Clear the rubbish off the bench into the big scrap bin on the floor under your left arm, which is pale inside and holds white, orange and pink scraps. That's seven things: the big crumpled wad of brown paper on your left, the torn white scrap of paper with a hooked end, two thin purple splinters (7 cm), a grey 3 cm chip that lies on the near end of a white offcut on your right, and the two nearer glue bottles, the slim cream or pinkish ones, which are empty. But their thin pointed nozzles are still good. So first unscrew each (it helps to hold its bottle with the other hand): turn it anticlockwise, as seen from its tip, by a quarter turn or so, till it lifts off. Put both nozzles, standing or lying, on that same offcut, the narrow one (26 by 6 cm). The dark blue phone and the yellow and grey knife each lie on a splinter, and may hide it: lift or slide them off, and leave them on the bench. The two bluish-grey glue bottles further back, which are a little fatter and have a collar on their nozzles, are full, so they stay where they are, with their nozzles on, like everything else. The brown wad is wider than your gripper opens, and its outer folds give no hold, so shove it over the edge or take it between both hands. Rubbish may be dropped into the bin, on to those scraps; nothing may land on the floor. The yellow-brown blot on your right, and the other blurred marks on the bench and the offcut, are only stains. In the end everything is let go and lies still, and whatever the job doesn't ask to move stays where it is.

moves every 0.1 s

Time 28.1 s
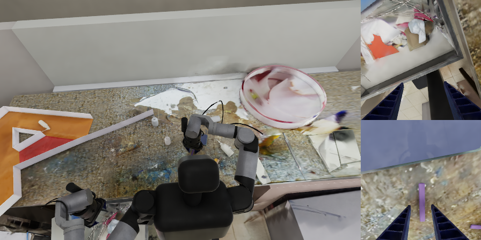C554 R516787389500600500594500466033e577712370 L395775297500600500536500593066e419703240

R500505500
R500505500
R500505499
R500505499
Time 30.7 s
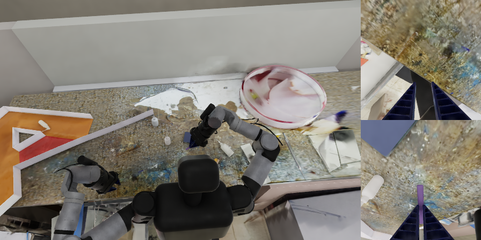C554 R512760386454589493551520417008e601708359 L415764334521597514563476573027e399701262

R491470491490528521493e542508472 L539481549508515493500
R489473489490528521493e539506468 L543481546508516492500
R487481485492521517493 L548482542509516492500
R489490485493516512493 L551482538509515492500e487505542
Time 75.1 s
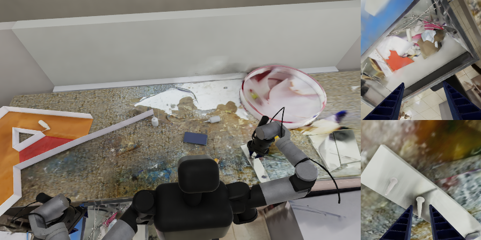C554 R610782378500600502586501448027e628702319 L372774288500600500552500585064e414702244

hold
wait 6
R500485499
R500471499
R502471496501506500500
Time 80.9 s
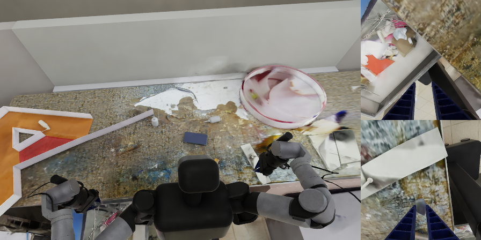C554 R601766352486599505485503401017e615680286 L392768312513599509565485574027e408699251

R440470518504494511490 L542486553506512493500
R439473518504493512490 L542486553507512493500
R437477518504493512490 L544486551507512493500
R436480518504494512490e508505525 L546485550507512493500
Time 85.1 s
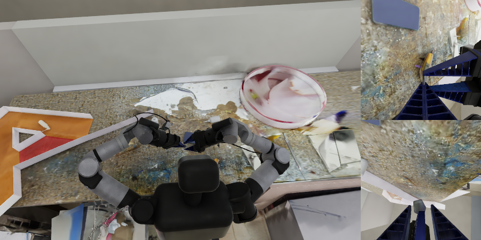C554 R504747380428570507508519402033e614724351 L503746380569571515572431494002e403695331

hold
hold
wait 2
R510492499502495495500
R520484498503490490500
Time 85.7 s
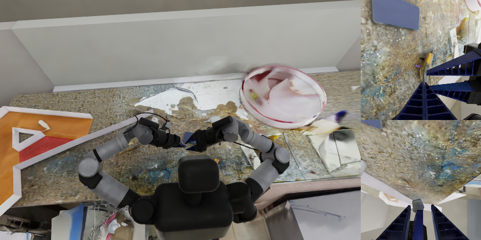C554 R507746380432573504515519403033e613722352 L503746380569571515572431494003e403695331

R528490495505486487540 L489491497498498502499
R534502490507483484540 L478482495497496504498
R540518485507481481532 L461487491497492505498
R543529483507480479513 L447499483495490507498
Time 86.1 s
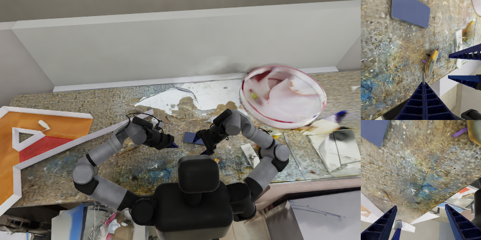C554 R522749375453588497545521413077e611717354 L491742376563576516577436504003e399694323

R542538482507478478500 L442509479494491508498
R540542482508477478500 L442512479495491507498
R537545481508478478500 L442514478495490507498
R535546482508478478500e499496501 L442515477494490508498
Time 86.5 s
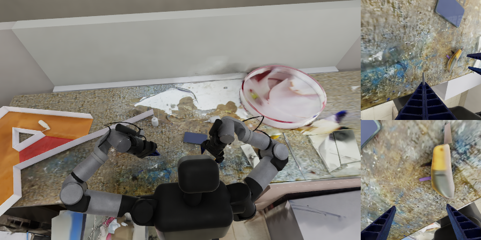C554 R539767368485599498575511435079e610717354 L466747367551584518582446520003e392698306

R528538485506482482500e499493500 L442515477494491508498
R521529488504486486500 L442515477494490507498
R510515493502493493500 L444516474494490507498
R503504497e501490497 L445516472494490507498
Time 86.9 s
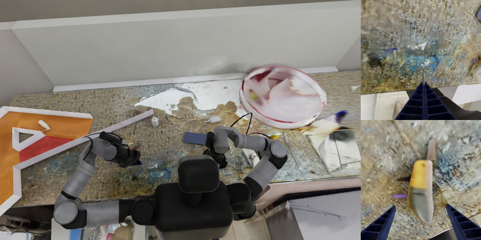C554 R546777364500600502585501448079e609716355 L441753357538591517583458536003e389703290

Re503486495 L447516468494490508498
L449517465494490508498
L453517462494490508498
L455517459493490507498
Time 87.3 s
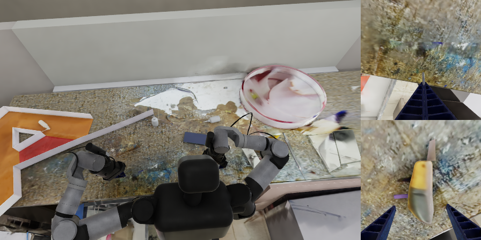C554 R546777364500600502585501448079e610713354 L419760342524596514581472552003e392707273

L458518455494491507498
Re501489496 L461519452494490508498
Re501487496 L466518449494490507498e526496457
L468518447494491507498e531490458
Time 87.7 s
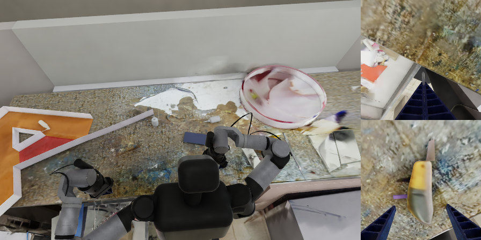C554 R546777364501600502585501448079e610711353 L403768322512599508575486564003e400709256

L467518447493490508498
L470518448494490507498
L476515457495492505498e528489477
L482512467496494504498e524483485
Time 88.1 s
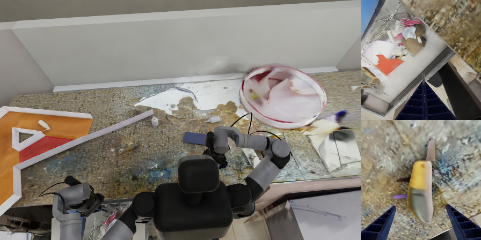C554 R546777364501600502585501448079e610710353 L391774303501600501568498574003e411707245

Re501491496 L490507481497496502538
Re501490496 L498503494499499500538
L500501500500500500527
L500501500500500500508e503494500
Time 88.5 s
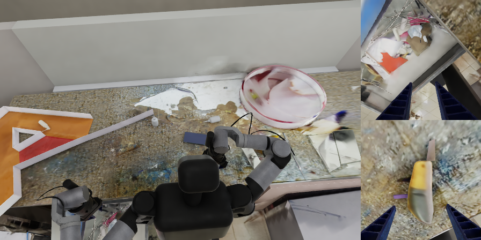C554 R546777364501600502585501448079e610708353 L389776300500600500566500575039e413705243

Le503494500
hold
hold
hold
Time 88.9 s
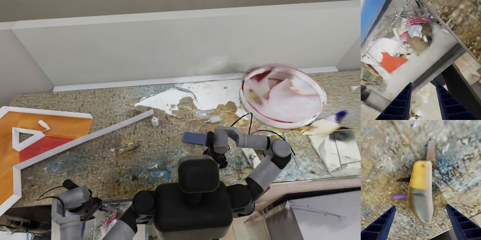C554 R546777364501600502585501448079e610708352 L389776299500600499566500575040e414704243

hold
hold
hold
hold
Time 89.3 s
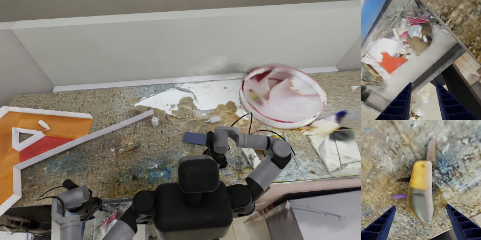C554 R546777364501600502585501448079e610708353 L389776300500600500566500575040e414703244

hold
R498510499
R496520499500501500500
R498524497
R500522498
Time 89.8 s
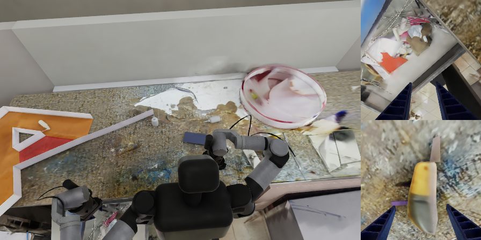C554 R545784364500600503585501447079e610710354 L389776300500600500566500575040e414703244

R500513499499501500460
R500504499499501500460
R500500500500500500460
R500500500500500500460
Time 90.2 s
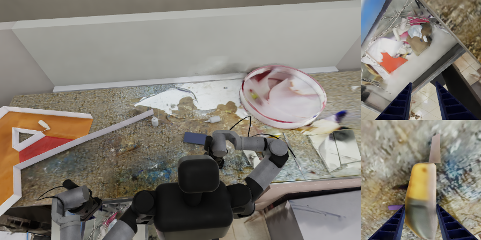C554 R545786364500600502585501447048e610712354 L389776300500600500566500575040e414703244

R500501500500500500460
R500501500500500500460
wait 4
R502489500
R504478500
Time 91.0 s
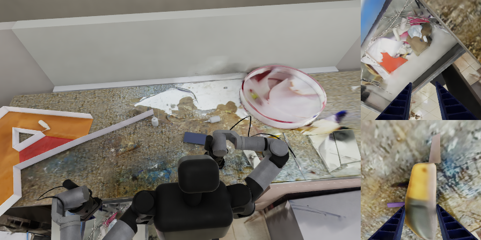C554 R545784363501600501585500447048e611711352 L389776300500600500566500575040e414703244

R519481506
R533491509
R541497508
R542499507
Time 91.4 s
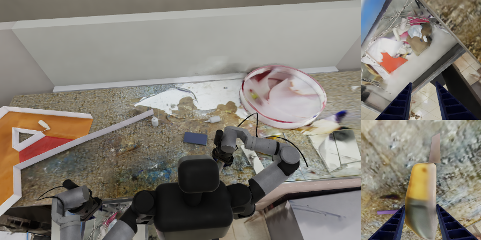C554 R559780366501600502585501448048e618707343 L389776300500600500566500575040e414703244

R531508506
R519517504
R509517501
R503513499
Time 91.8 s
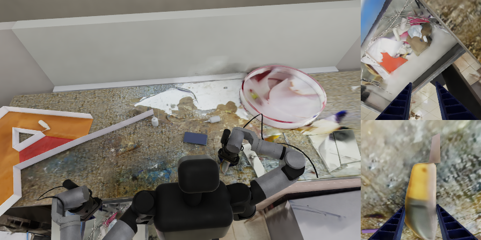C554 R566786368500600502585501447048e623707337 L389776300500600500566500575040e414703244

R500507499
R500503499
hold
hold
hold
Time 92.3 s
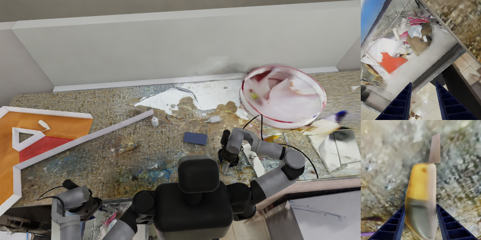C554 R566787368500600502585501447048e623708337 L389776300500600500566500575040e414703244

R500500500500500500526
R500500500500500500526
R500500500500500500522
R500500500500500500505
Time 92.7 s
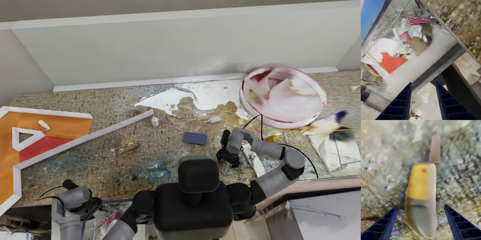C554 R566787368500600502585501447073e623708337 L389776300500600500566500575040e414703244

hold
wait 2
R499486500
R499473499500501500500
R493476502501512500460
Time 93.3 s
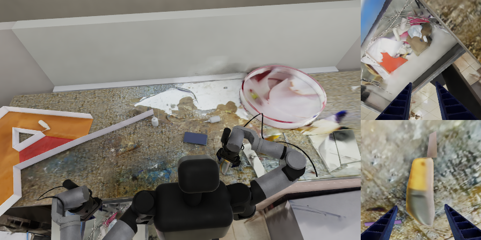C554 R565781367501600502582500443067e622706337 L389776300500600500566500575040e414703244

R488485501501523500460
R484494498501527501475
R482499498501529501493
R479502497500533501500
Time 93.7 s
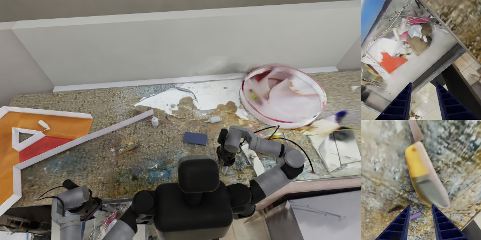C554 R559779367500600502549502413034e620706340 L389776300500600500566500575040e414703244

R477503497500538501500
R476504497500539501500
R476503497500538501500e488508519
R476503497501538500500e486509520
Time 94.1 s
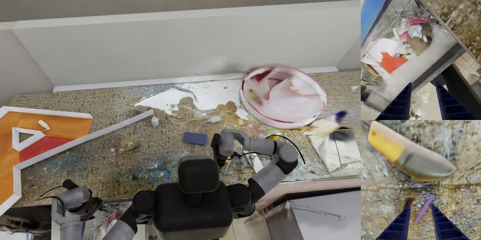C554 R548780366500600502490502401034e615707347 L389776300500600500566500575040e414703244

R477504496500538500500
R482503497500530500500
R486502498501523500500
R493500499501511500500
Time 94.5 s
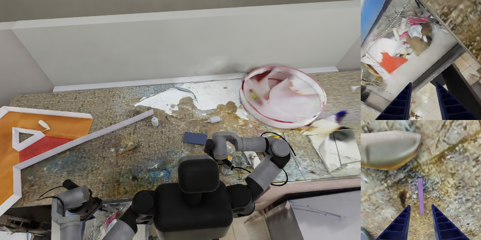C554 R541782364501600502450502413034e610709353 L389776300500600500566500575040e414703244

hold
hold
hold
R500502501
R500505501
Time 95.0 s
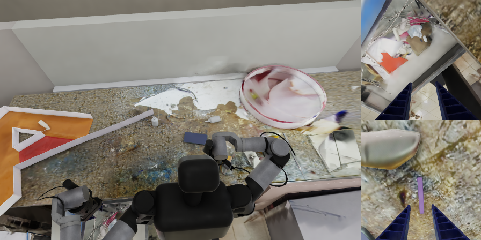C554 R541782365501600502450502414034e609709353 L389776300500600500566500575040e414703244

R500506501
R501506500499499500500
R501506500
R500506501
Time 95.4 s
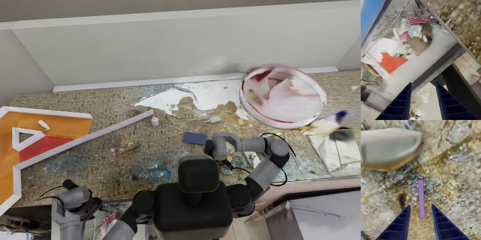C554 R542784365501600502451502413034e610710353 L389776300500600500566500575040e414703244

R500506501
R500506500
R500506500
R500505499
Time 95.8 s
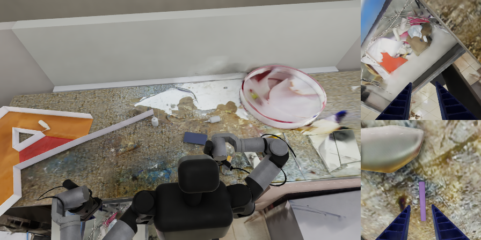C554 R542787365501600502450502413034e610711354 L389776300500600500566500575040e414703244

R500505499
R500504499
R500504499
R500504500
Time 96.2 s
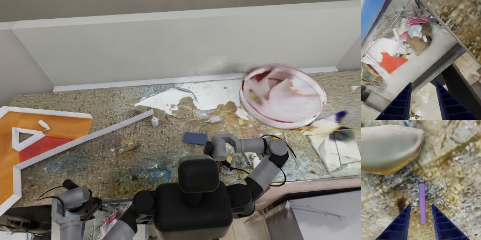C554 R542788365501600502450502413034e610711354 L389776300500600500566500575040e414703244

R500505499
R500500500
hold
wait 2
R500501500500500500466
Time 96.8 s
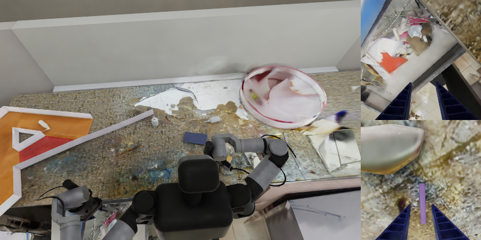C554 R542788365501600502450502413027e610712354 L389776300500600500566500575040e414703244

R500501500500500500466
R500500500500500500481
R500500500500500500493
R500500500500500500493
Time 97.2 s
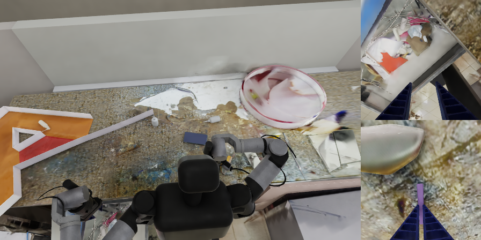C554 R541788365501600502450502413007e610711354 L389776300500600500566500575040e413703244

R500500500500500500493
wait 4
R499487500 L508495513502503498487
R499474500501499501493 L516491526503505496487
R489459507505492509493 L524486541505508494492
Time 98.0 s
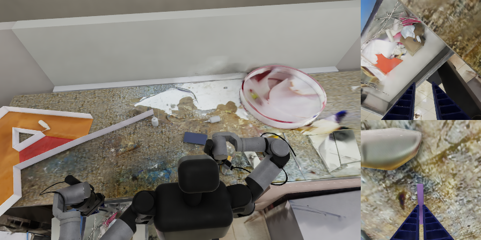C554 R541781365498600502453501411007e611709352 L394773307505600503570495572028e410702248

R479450511508486517493 L531482551506510493500
R473448514510485522493 L532480555507511493500e476490532
R472451514510484523493 L533480555507511492500e477491536
R469459516510483522493 L535481551506510492500
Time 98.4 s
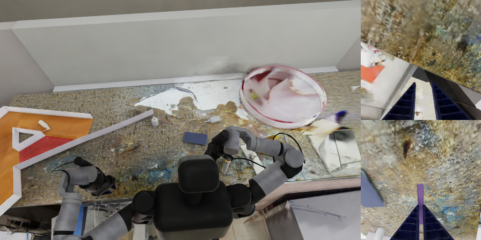C554 R529761370466593511477503403007e618705342 L409766329518598509578480559027e400700261

R465464519510483522493e508511494 L538481551507510492500
R459475520509483522493e502521507 L543481547508511492500
R454483522508483523493 L546481544508511491500
R462490518506487518493 L550481540507511491500e485506541
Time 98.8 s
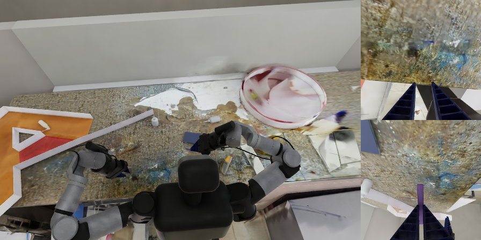C554 R511751378436576509501513401007e619712344 L428758348533593515583464543027e393700278

R472493515504491513493 L552482537507511492500e488506543
R485496508502495507493 L556482533507511492500
R496498503 L558483530507510491500
L559483526507511491500
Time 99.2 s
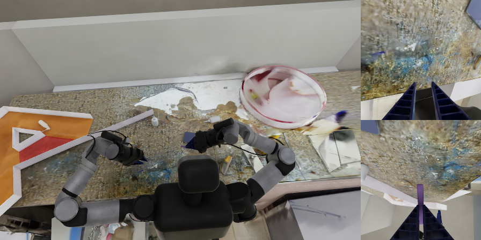C554 R506750381429570507506516401007e617717347 L452751362547586517582450526027e390700295

L560484524507511492500
L560484523507510492500
L560484522507510491500
L560483523506510491500
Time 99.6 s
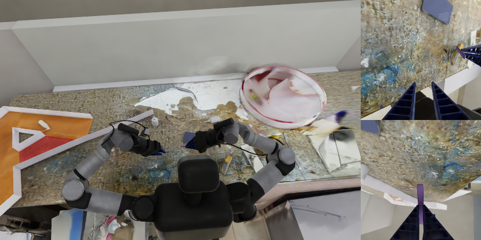C554 R506750381429570507506516401008e617717347 L478745372561578517578438508027e393698313

L560483523506511492500
L549486519506509493500e520489534
L538489514505506495500e517489523
L517495508502502498500
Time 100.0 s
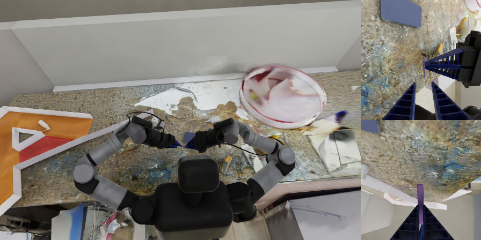C554 R506750381429570507506516401008e617717347 L497741378569571514572431495027e400695326

L505498502
L500498502
hold
hold
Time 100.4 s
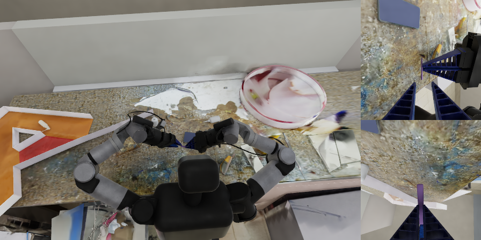C554 R506750381429570507506516401008e617717347 L497740379569571514572431495027e401695327

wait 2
L505506502
L511513504
L514517503
L513516503
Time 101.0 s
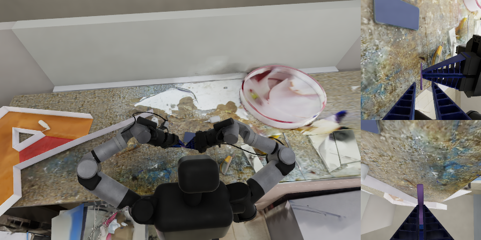C554 R506750381429570507506516401008e617717347 L502744380570570515572430495027e403695330

L507509502500500501474
L502504500500500501474
L500501500500500500488
hold
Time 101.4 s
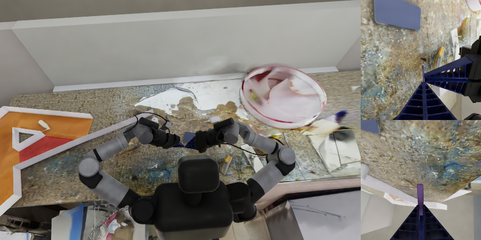C554 R506750381429570507506516401007e617717347 L503746381569571515572431495002e403696332

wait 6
R500500500500500500527
R500500500500500500527
R500500500500500500519
hold
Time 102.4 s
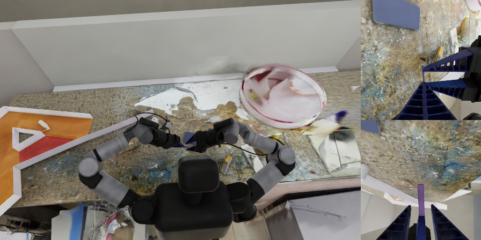C554 R506750381429570507506516401033e617717347 L503746380569571514572431495002e403696332

hold
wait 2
R513489499
R525477498
R540474504501501500527 L489491497499498502499
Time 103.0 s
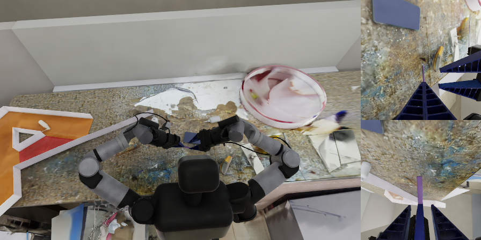C554 R513743380428569507507516402039e620714342 L502746380569571514573431495002e403695330

R548475507500501500527 L478482495497496504499
R546480509500502499514 L461486490496492505499
R539485509 L447498483495490507499
R521493506 L441509478495490508499
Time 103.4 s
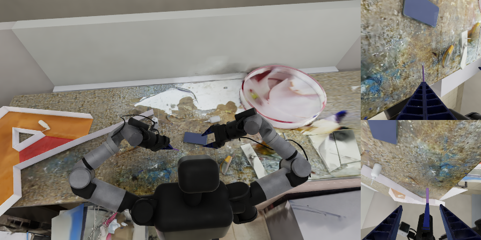C554 R529735382429570508506517402059e625709333 L484743375560578517578438508002e397695319

R507499503 L442513478495491508499
L442514477494490508499
L443513477494490507499
L443514477494490507499
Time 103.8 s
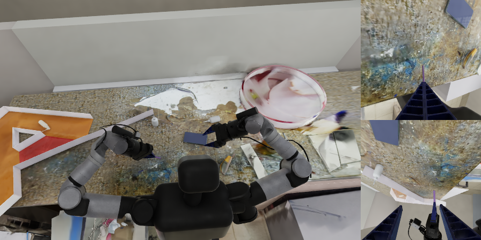C554 R530735383429570508506517402059e625709332 L460749365548586518582449524002e391699302

L442515476494490508499
L444515473494490508499
L445515471494490507499
L447516468493490507499
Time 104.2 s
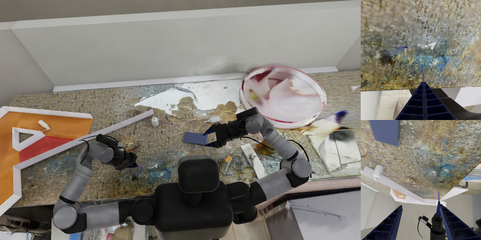C554 R530735383429570508506517402059e625709332 L436755354535592517583461540002e389704286

L449517465493489508499
L452517461494490508499
L455517458494490507499
L459518454493490507499
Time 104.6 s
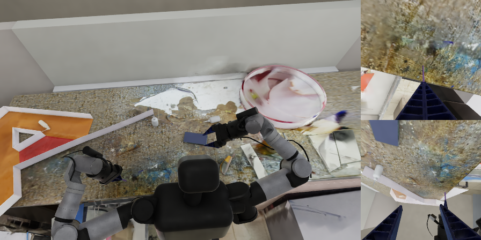C554 R530735383429570508506517402059e625709332 L415762338521597513580475555002e393708269

L463518451493490508499
L467518449494490508499e526496457
L469518447494490507499e532491457
L468518446493489507499
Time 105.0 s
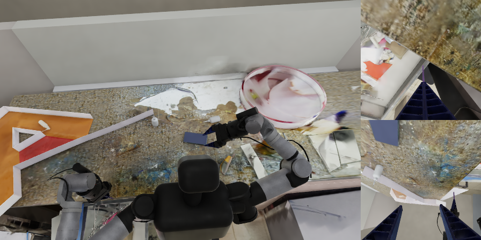C554 R530735383429570508506517402059e625709332 L400769316508599506573490567002e403708252

L470518447494490507499
L478515456495492505499e529490476
L484511466496493504499e525483485
L491507481497496502540
